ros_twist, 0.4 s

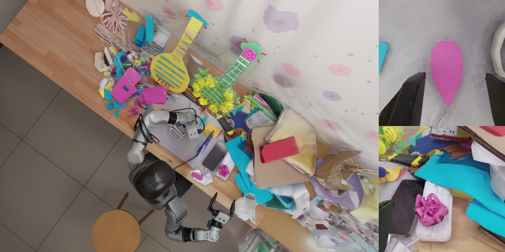R 175 -274 185, 88 40 -26, 40 -91 -6, 82. L 293 106 26, -7 -9 -99, -90 43 2, 43. Camera 219 21 1373, 5 6 -100, 74 -67 0

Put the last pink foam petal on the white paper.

right_twist: {linear: {x: 0.000, y: 0.000, z: 0.000}, angular: {x: 0.00, y: 0.00, z: 0.00}}
right_gripper: {position: 0.082}
left_twist: {linear: {x: 0.005, y: 0.000, z: 0.001}, angular: {x: -0.02, y: -0.01, z: 0.01}}
left_gripper: {position: 0.043}
